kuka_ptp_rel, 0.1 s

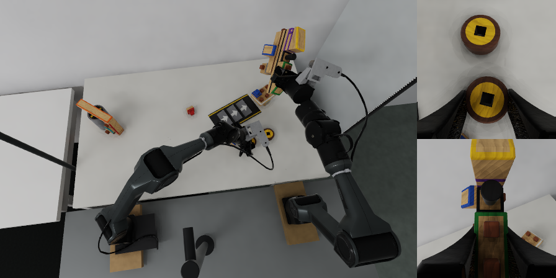R joints 1 64 -51 16 15 11, 376 -260 327, 91 14 -39, -6 -88 -46, 31. L joints -60 134 -104 -15 32 30, 278 -185 23, 12 -50 -86, -97 -23 0, 51. Camera -46 -5 908, 37 -2 -93, -9 -100 -2

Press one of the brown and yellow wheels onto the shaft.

R: GRIP(0.0)
L: PTP_REL {A1 0.30, A2 -1.16, A3 -0.36, A4 0.14, A5 1.37, A6 -0.14}
L: GRIP(9.0)
